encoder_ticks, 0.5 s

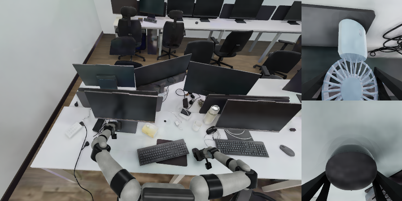R joints -57 68 -89 -89 -109 -25 4, 354 -341 21, 26 11 -96, -40 91 0, 64. L joints -68 40 -99 -51 -71 -5 0, 558 382 96, 67 5 -74, -7 100 0, 66. Camera -50 76 1176, 64 1 -77, 5 -100 3
1401,2819,1034,1033,812,1764,2098,64,1271,2505,926,1463,1235,1990,2053,66

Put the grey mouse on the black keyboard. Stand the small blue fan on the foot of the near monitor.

1401,2819,1034,1033,812,1764,2098,59,1286,2488,938,1492,1226,1987,2061,62
